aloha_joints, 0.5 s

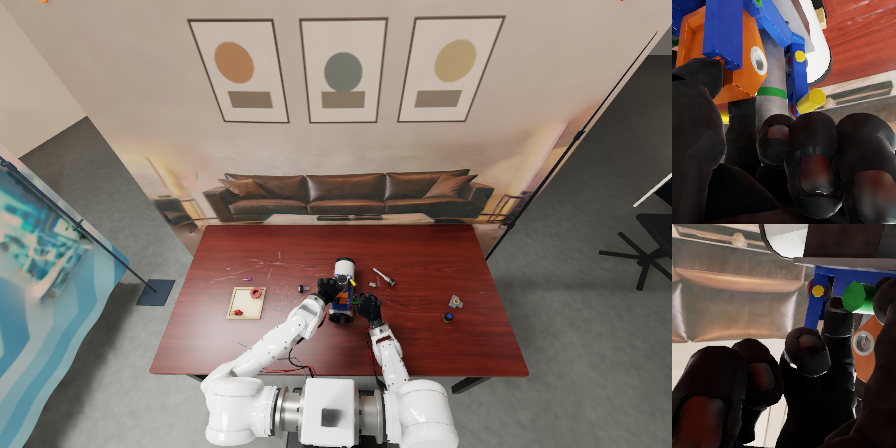R joints -107 -82 78 -95 -94 -6 -37, 429 -72 141, 44 62 -65, -85 6 -52, 12, tips -47 -143 167, -21 -159 155, -30 -151 102, -14 -149 95, -2 -130 70. L joints 76 -59 -45 -117 68 25 -29, 438 -9 195, 10 -55 -83, 99 -2 14, 12, tips -15 142 197, -6 155 185, -1 133 118, 2 131 100, 14 126 83. Camera -71 -30 1282, 63 4 -77, 4 -100 -2
[1.327, -1.032, -0.781, -2.050, 1.186, 0.433, -0.508, 0.13, -0.015, 0.142, 0.197, -0.006, 0.155, 0.185, -0.001, 0.133, 0.118, 0.002, 0.131, 0.100, 0.014, 0.126, 0.083, -1.861, -1.428, 1.365, -1.653, -1.637, -0.105, -0.647, 0.12, -0.047, -0.143, 0.167, -0.021, -0.159, 0.155, -0.030, -0.151, 0.102, -0.014, -0.149, 0.095, -0.002, -0.130, 0.070]

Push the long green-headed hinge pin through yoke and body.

[1.327, -1.032, -0.782, -2.051, 1.187, 0.433, -0.507, 0.08, -0.016, 0.142, 0.197, -0.006, 0.156, 0.185, -0.001, 0.133, 0.118, 0.002, 0.131, 0.100, 0.014, 0.126, 0.083, -1.854, -1.442, 1.345, -1.647, -1.651, -0.088, -0.642, 0.04, -0.047, -0.142, 0.167, -0.021, -0.159, 0.156, -0.030, -0.151, 0.102, -0.014, -0.149, 0.095, -0.003, -0.130, 0.070]
